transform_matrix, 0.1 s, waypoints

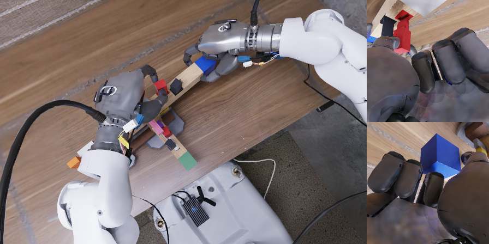R 585 -170 190, -5 52 -86, -99 -11 -1, 34, tips -24 -142 236, -20 -182 236, -4 -138 138, 19 -142 130, 32 -145 124. L 576 -54 267, 5 -50 -86, 100 -2 7, 16, tips -45 154 226, -44 176 227, -18 138 131, 4 142 127, 22 144 123. Camera 386 2 768, 18 -11 -98, -54 -84 0
right matrix: 0.101 -0.994 -0.049 0.585 -0.850 -0.111 0.516 -0.170 -0.518 -0.011 -0.856 0.190; gripper: 0.034; thumb: -0.024 -0.142 0.236; index: -0.020 -0.182 0.236; middle: -0.004 -0.138 0.138; ring: 0.019 -0.142 0.130; little: 0.032 -0.145 0.124
left matrix: 0.053 0.997 0.053 0.576 0.864 -0.019 -0.504 -0.054 -0.501 0.072 -0.862 0.267; gripper: 0.016; thumb: -0.045 0.154 0.226; index: -0.044 0.176 0.227; middle: -0.018 0.138 0.131; ring: 0.004 0.142 0.127; little: 0.022 0.144 0.123

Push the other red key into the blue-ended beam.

right matrix: 0.110 -0.993 -0.050 0.585 -0.845 -0.120 0.521 -0.170 -0.523 -0.015 -0.852 0.189; gripper: 0.000; thumb: -0.024 -0.142 0.237; index: -0.020 -0.181 0.236
left matrix: 0.047 0.997 0.055 0.577 0.863 -0.013 -0.506 -0.054 -0.504 0.071 -0.861 0.260; gripper: 0.000; index: -0.044 0.177 0.227; little: 0.022 0.145 0.123
